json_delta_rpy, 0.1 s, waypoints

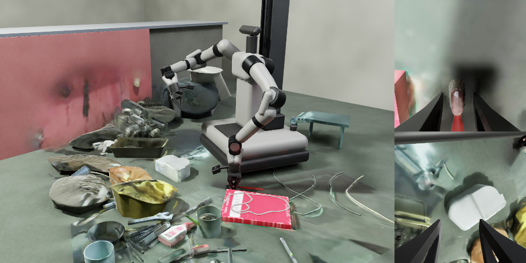R 346 -137 322, -22 36 -91, 12 93 34, 41. L 207 301 15, -3 -5 -100, -43 -90 5, 32. Camera 896 1711 876, -31 -89 -34, -94 33 0

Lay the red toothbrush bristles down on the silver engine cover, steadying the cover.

{"right": {"position": {"x": 0.0, "y": 0.1, "z": 0.0}, "rotation": {"roll": -0.6, "pitch": -0.2, "yaw": 0.1}, "grip": 0.47}, "left": {"position": {"x": 0.7, "y": 1.9, "z": -6.0}, "rotation": {"roll": 0.3, "pitch": -0.8, "yaw": -0.3}, "grip": 0.37}}
